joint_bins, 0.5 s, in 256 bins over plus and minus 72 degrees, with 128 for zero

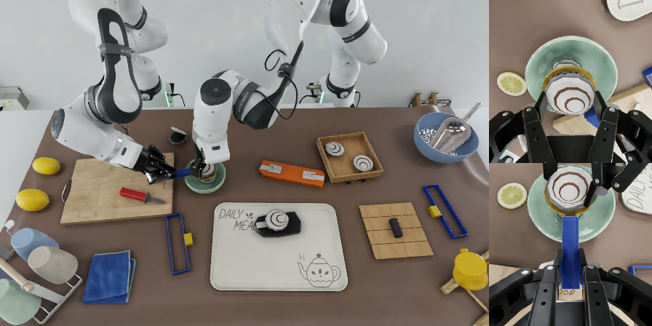R joints 23 6 -21 -126 46 117 -125, 501 -244 91, -12 61 -79, 98 20 0, 20. L joints -64 35 19 -79 -24 115 -98, 480 -147 88, -10 -18 -98, 89 -47 0, 63. Camera 1044 -44 891, -58 3 -81, 3 100 1

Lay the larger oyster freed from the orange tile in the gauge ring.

128 128 128 128 128 128 128 1 128 128 128 128 128 128 129 240
